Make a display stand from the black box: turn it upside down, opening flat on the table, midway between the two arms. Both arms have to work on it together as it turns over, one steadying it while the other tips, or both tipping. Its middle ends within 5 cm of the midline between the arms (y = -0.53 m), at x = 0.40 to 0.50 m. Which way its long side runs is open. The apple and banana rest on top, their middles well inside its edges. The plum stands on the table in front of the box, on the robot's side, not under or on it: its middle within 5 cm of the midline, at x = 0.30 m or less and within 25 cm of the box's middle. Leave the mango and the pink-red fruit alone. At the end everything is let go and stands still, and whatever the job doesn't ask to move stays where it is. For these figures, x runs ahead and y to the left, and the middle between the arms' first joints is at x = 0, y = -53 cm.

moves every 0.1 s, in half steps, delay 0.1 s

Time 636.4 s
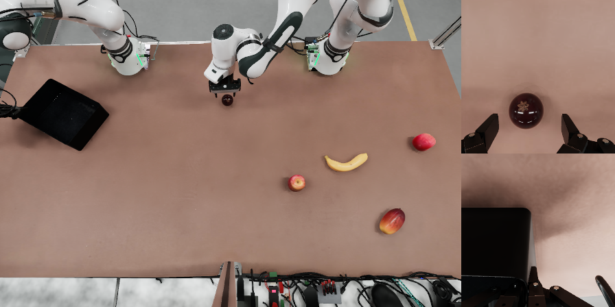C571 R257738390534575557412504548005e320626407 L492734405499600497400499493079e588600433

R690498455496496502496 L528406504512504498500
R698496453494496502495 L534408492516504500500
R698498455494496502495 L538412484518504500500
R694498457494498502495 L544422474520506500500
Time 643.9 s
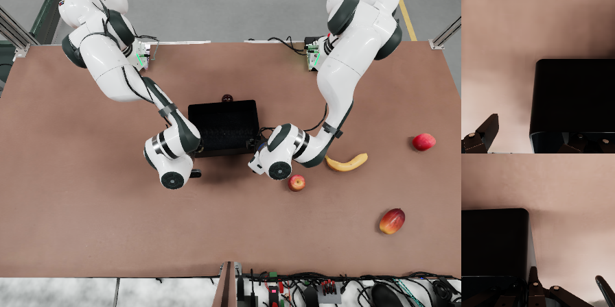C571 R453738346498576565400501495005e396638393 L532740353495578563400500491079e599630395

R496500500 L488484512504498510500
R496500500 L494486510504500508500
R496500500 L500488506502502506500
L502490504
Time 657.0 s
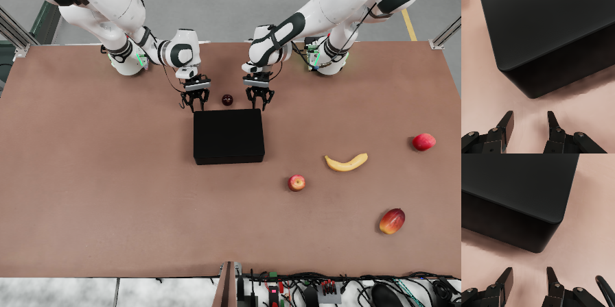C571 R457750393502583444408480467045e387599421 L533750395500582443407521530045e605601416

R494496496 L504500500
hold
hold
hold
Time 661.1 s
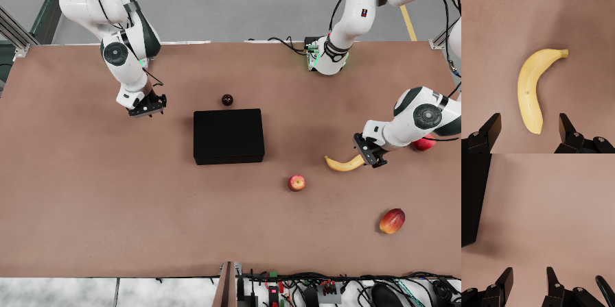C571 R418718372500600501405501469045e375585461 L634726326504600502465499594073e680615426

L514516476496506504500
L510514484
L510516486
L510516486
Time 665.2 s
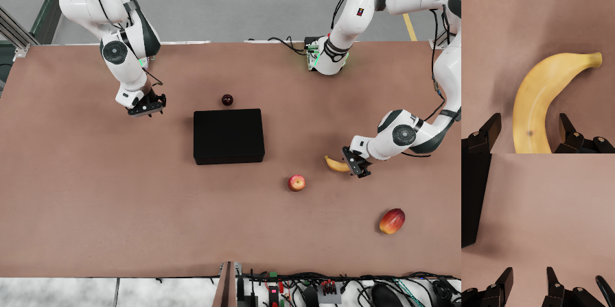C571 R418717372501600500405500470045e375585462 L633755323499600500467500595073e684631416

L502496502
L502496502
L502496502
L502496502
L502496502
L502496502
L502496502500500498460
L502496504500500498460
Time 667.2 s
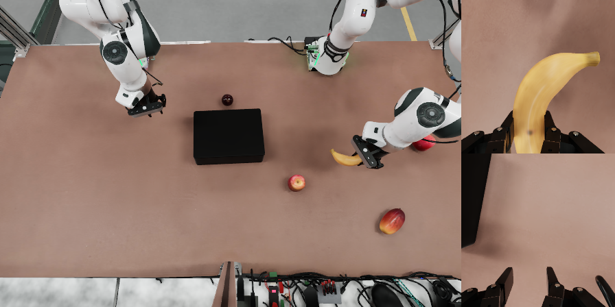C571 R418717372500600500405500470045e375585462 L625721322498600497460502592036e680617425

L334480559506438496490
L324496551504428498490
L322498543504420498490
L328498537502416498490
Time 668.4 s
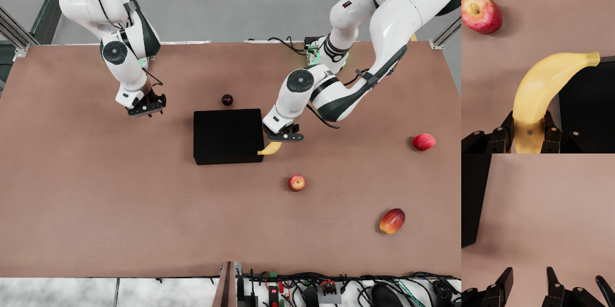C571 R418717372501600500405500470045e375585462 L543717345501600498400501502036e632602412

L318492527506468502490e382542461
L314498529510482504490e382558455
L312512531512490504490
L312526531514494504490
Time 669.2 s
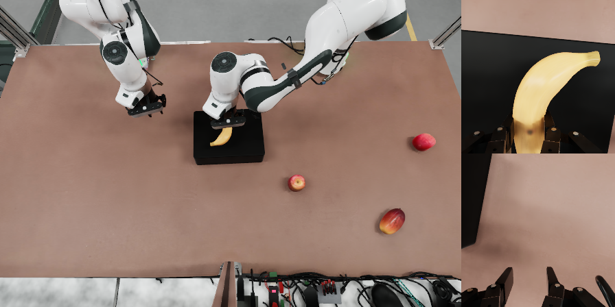C571 R418717372501600500405501470045e375585462 L493717357500600497401500486036e600614404

L470572486508498500490
L484560484
L488540486
L486526488
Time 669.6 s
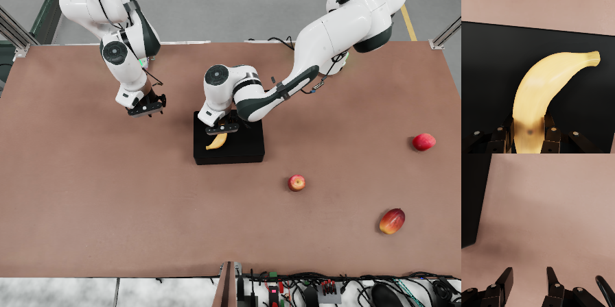C571 R418717372501600500405501470045e375585462 L490727357501600500401500486036e596622401

L486518490
L486516490
L486516492
L488518492
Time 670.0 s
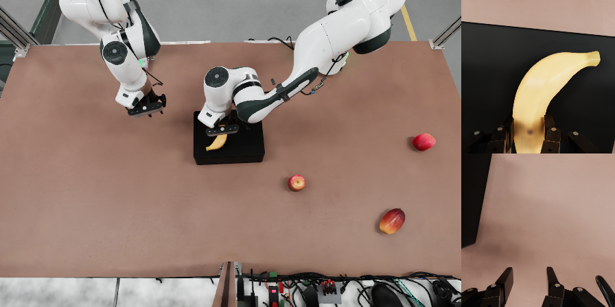C571 R418717372501600500405501470045e375585462 L489727357500600500401500486036e595622400

L488516494
L490514496
L494510498
L498504498
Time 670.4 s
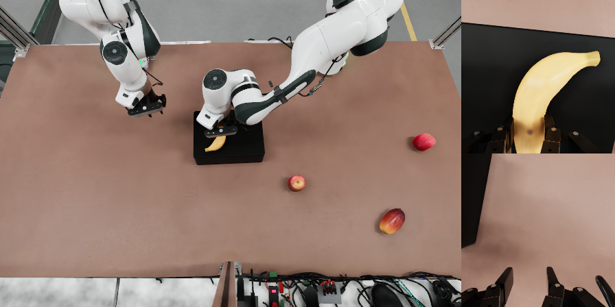C571 R418717372501600500405501470045e375585462 L488729356500600500401500485036e594624400

hold
hold
hold
hold
L502498500500500500540
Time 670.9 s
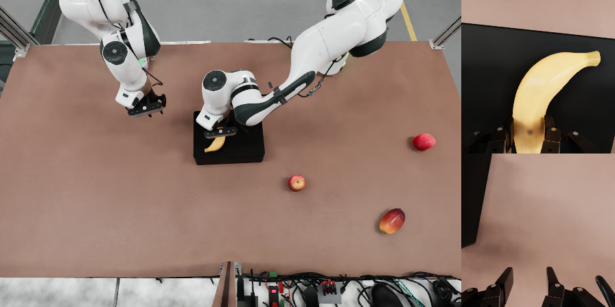C571 R418717372501600500405501470045e375585462 L487729355500600500401500485036e594625400

L502498500500500500540
L502484500500500500540
L502470500500500500540
L502426502500500498533
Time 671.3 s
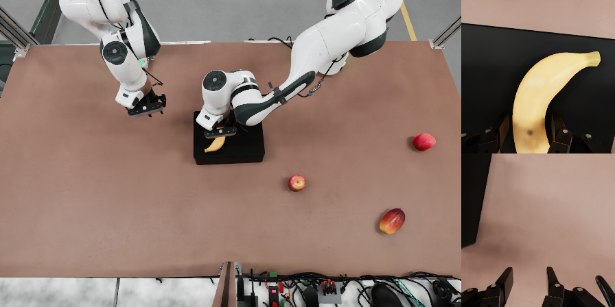C571 R418717372501600500405501470045e375585462 L487729355500600500401500485062e594625400

L504384504500500498521
L532352494500502498509
L560336484
L608378461
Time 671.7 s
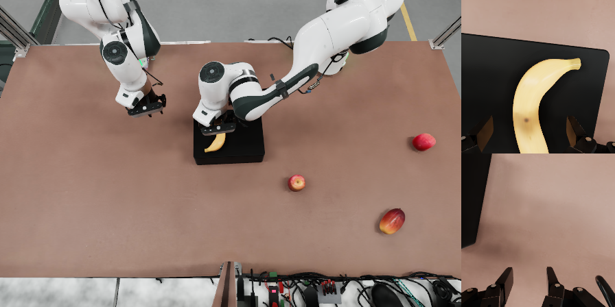C571 R418717372501600500405501470045e375585462 L486716353499600498401499484090e595622401

L646428443506504498500
L668478435508504498500
L676506439508504498500e592442521
L670514443508504500500e584446525
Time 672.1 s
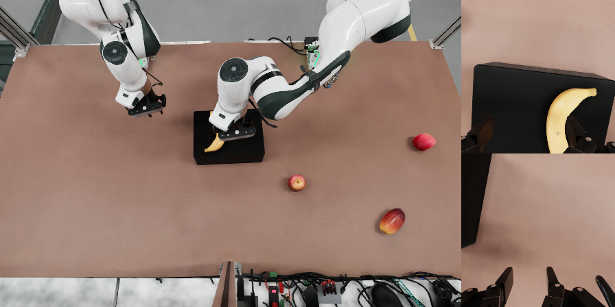C571 R418717372501600500405501470045e375585462 L505705339501600497401500484090e605614403

L662512445506504500500
L660512443
L658514443
L654526443
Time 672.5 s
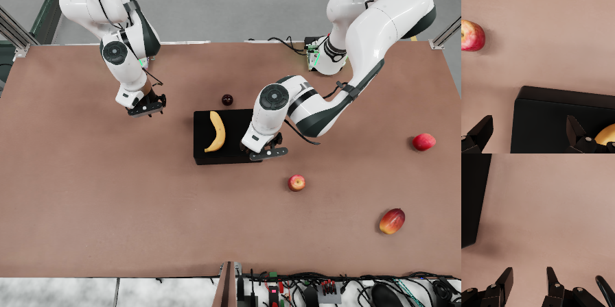C571 R418717372501600500405501470045e375585462 L529709325501600499401501484090e617611402

L652538443
L644554445
L638566445
L620574451e536512490
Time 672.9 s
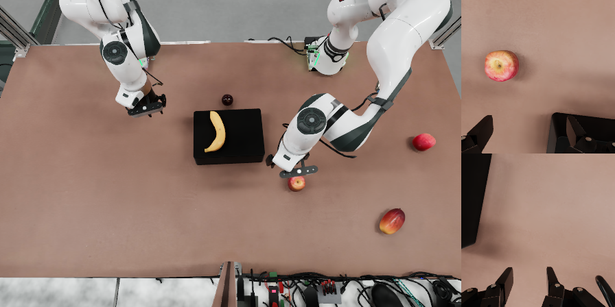C571 R418717372501600500405501470045e375585462 L553715313502600499401502484089e626611401

L604580453502504504500e532522482
L572566467502504504500
L546548480502504506500
L520522490502504504500
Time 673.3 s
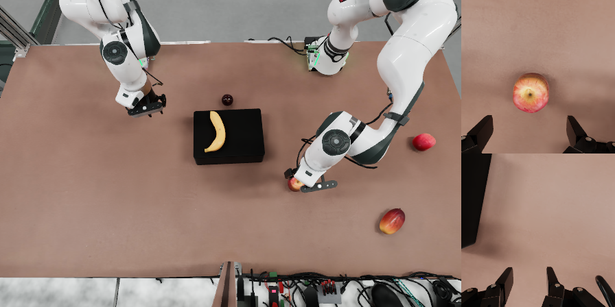C571 R418717372501600500405501470045e375585462 L570727305502600500401502483089e630615399

L508504496
L502494498
L502492498
L500492500
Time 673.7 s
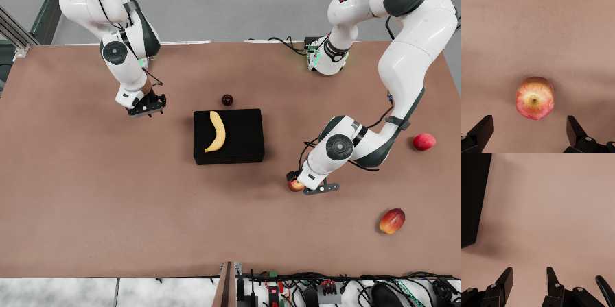C571 R418717372501600500405501470045e375585462 L571730304501600500401501483089e631616397

L500494500
L500494502
L500494502
L500496504
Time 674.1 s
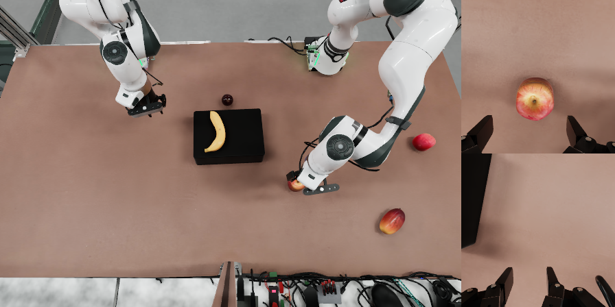C571 R418717372501600500405501470045e375585462 L571729303501600500401501485089e631616397

L500496504
L500496504
L502496504
L502496504
L502496504
L502498504
L502498506
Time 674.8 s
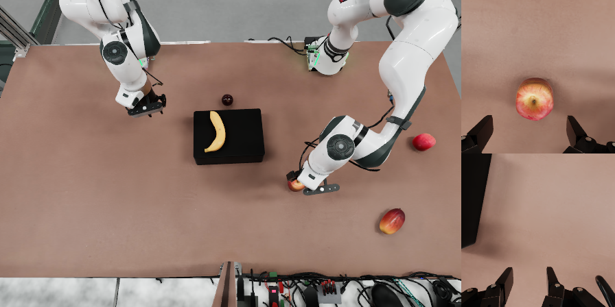C571 R418717372501600500405501470045e375585462 L571729303501600500401501485089e631616397

L500498506
L500500506
L500500506
L500500506
L502500506
L502500504
hold
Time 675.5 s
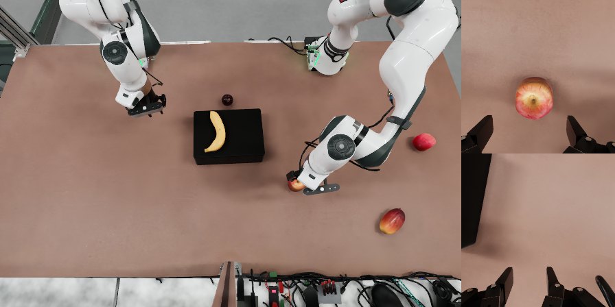C571 R418717372501600500405501470045e375585462 L571729303500600500401500485089e632616398

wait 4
L500514496
L498526494
L496562490
L494596484
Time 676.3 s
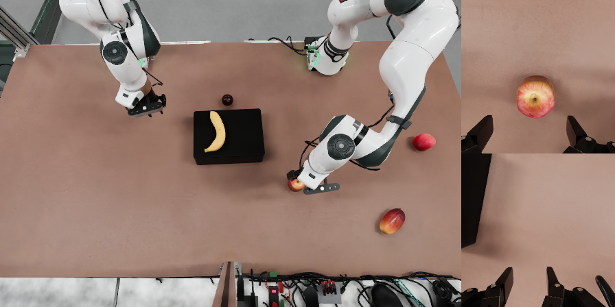C571 R418717372501600500405501470045e375585462 L572730304501600501401501485089e632616397

L488616480
L484624478
L484606478
L486584476
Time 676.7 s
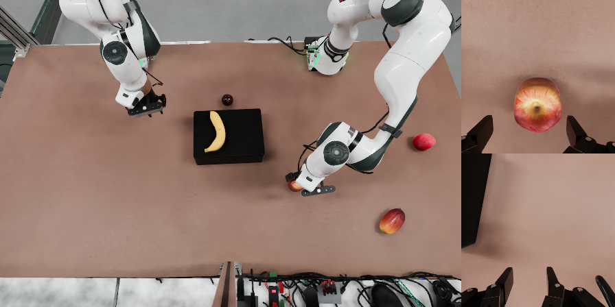C571 R418717372501600500405501470045e375585462 L573740305500600503401501485089e631620395

L488552472494498498500
L488530468492498498500
L490520468492498496500
L490518470492498496500
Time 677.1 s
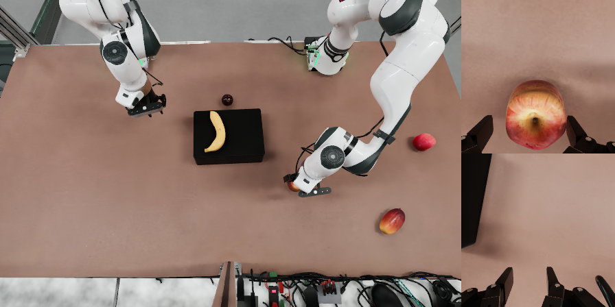C571 R418717372501600500405501470045e375585462 L572749306499600503401499486089e631624392

L490518472492498496500
L490520474494498496500
L490520478494498498500
L490518484
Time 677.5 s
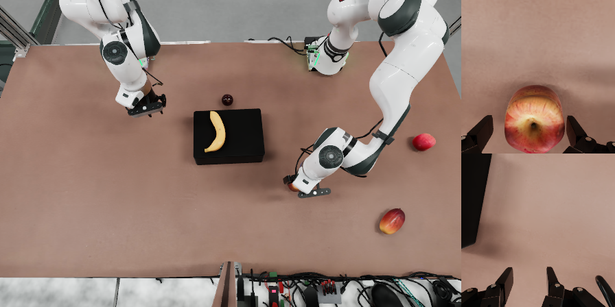C571 R418717372501600500405501470045e375585462 L572749304500600501401500486089e631625392

L494512490
L500504494
L504498498
L504494500
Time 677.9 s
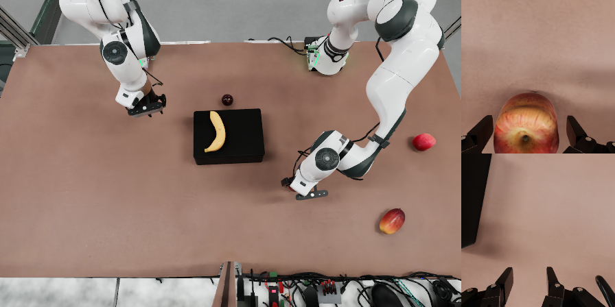C571 R418717372501600500405500470045e375585462 L570752302500600500401500485089e630628390

L502494502
L502494504
L502494504
L502494504
L502494504
L502494504
L502494504
L502494504500500500460
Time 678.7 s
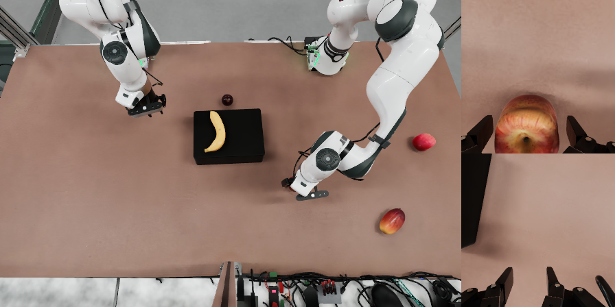C571 R418717372501600500405500470045e375585462 L571751302500600500401500485089e630628390

L502494506502500500460
L502496506502500500460
L502498508502500500460
L502486508502500500460
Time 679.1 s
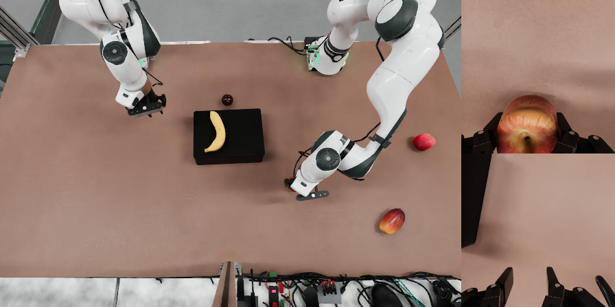C571 R418717372501600500405500470045e375585462 L571751301500600499401500485066e630627390

L502474508502500500460
L502434506502500500460
L504400508
L500356514
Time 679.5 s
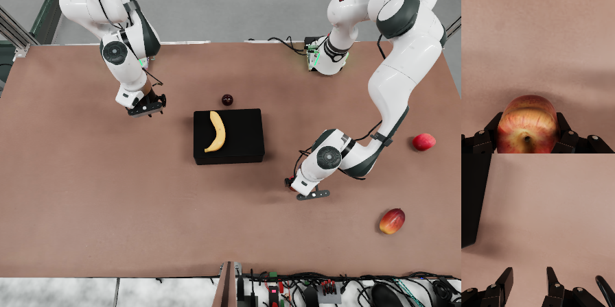C571 R418717372501600500405500470045e375585462 L570748301500600499401500485066e630626391

L494328522
L464332554
L437348580
L403402615506504500490
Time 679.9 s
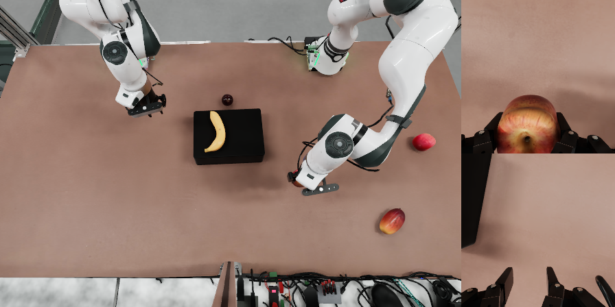C571 R418717372501600500405500470045e375585462 L569725301501600498401500483065e631616398

L383448635e450434564
L371484643e444448554
L367500643
L363502635
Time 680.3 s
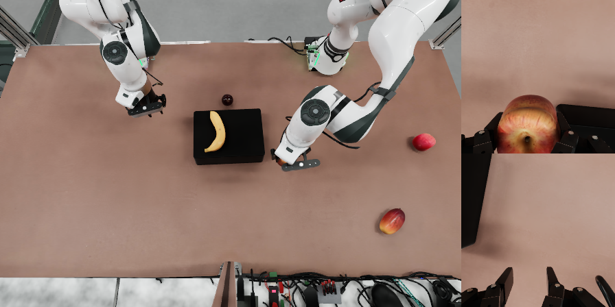C571 R418717372501600500405500470045e375585462 L549713322502600500401502487065e624605407

L363498629
L365500625500496506490
L365502621500496506490
L385520601502496506490
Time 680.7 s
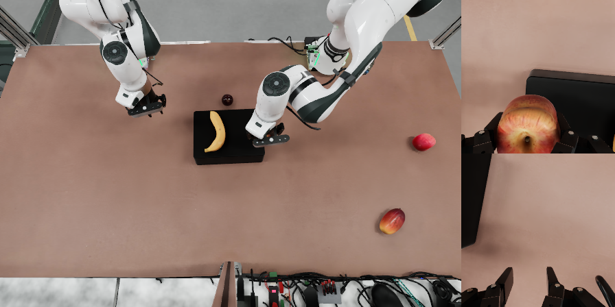C571 R418717372501600500405500470045e375585462 L528714343503600500401503487065e616602412

L405536581
L434546546
L456556518
L472556496
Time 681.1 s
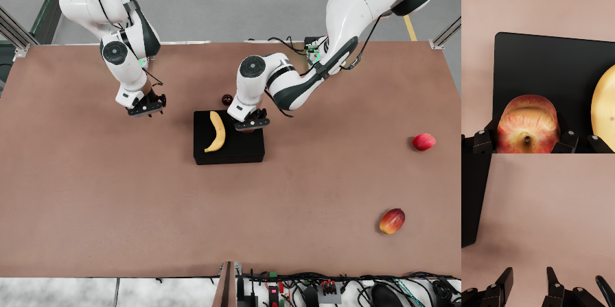C571 R418717372500600500405500470045e375585462 L516718358502600500401502486065e610602413

L476556488
L478540486
L476526486e484520484
L476514488
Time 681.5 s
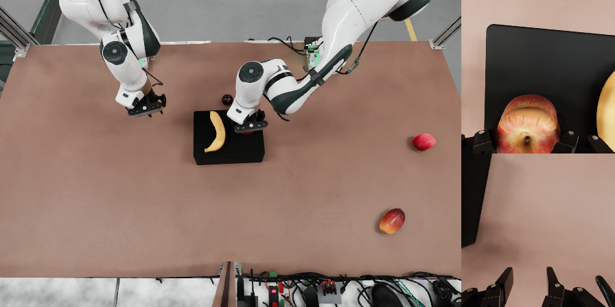C571 R418717372500600500405500470045e375585462 L515724359502600501401502486065e609604411

L476508488
L476504490
L478502488
L482502488
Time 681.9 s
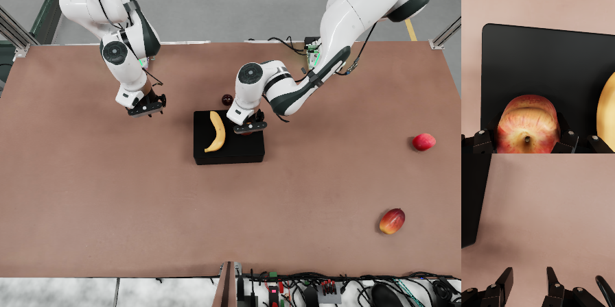C571 R418717372500600500405500470045e375585462 L515726358502600500401502486065e608605411

L484502492
L488504498
L492506502
L496504504
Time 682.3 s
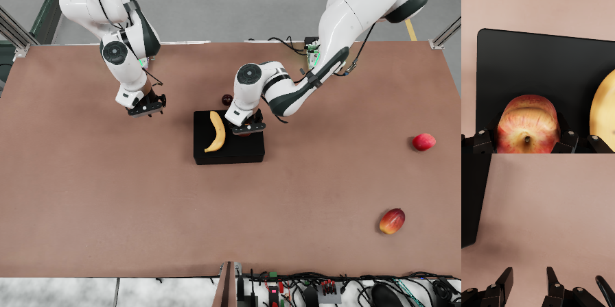C571 R418717372500600500405500470045e375585462 L513725357501600499401501485065e607605410

L498502504
hold
L500498502
hold
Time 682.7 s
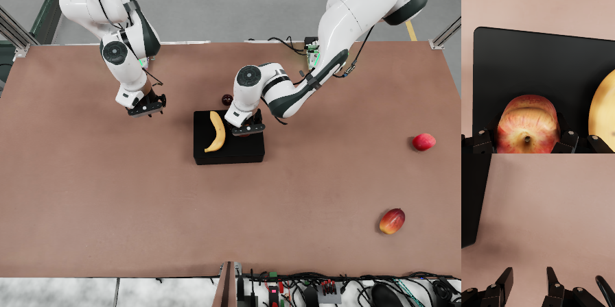C571 R418717372500600500405500470045e375585462 L512726357500600500401500485065e607606409

hold
hold
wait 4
L502498502498500500524
L502496502498500500524
